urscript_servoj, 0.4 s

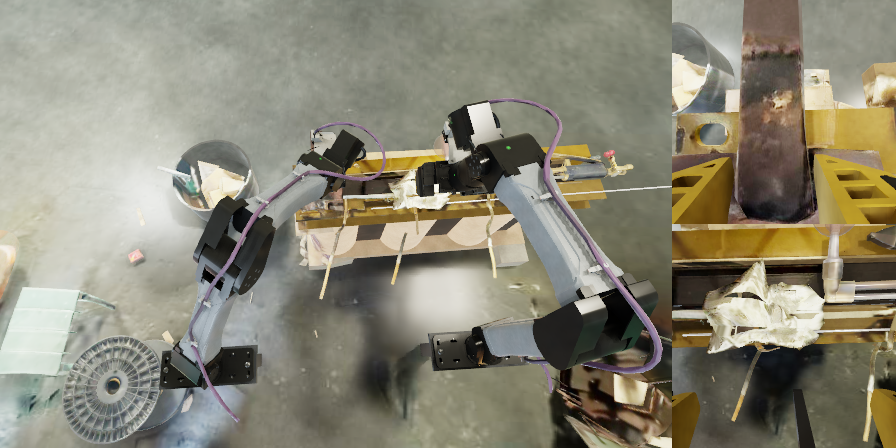R joints 12 89 80 -64 4 11, 333 -238 172, 30 0 -95, 1 -100 1, 92. L joints -38 134 101 -36 -26 -33, 455 32 20, 53 14 -84, 3 -99 -14, 40. Camera 19 17 866, 32 -2 -95, -6 -100 0
servoj([0.2168, 1.5594, 1.4000, -1.1147, 0.0659, 0.1956]) # right
rq_move(3) # right
servoj([-0.6656, 2.3323, 1.7648, -0.6246, -0.4472, -0.5711]) # left
rq_move(145) # left

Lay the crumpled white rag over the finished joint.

rq_move(1) # right
servoj([-0.7154, 2.3992, 1.8960, -0.6997, -0.4549, -0.6169]) # left
rq_move(255) # left
